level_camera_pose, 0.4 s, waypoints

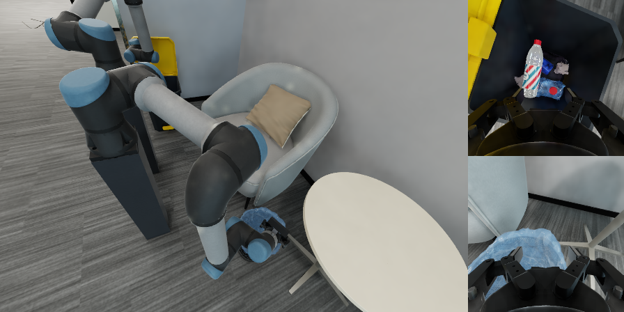R 313 879 337, 53 67 53, 72 -2 -69, 85. L -613 783 1524, 21 98 7, 60 -7 -79, 77. Camera 1242, 8 74 67, 99 -11 0
R578720334553567553572498431085 L347696631521598507560493421077

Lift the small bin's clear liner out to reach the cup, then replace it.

R580724323549565558576500435085
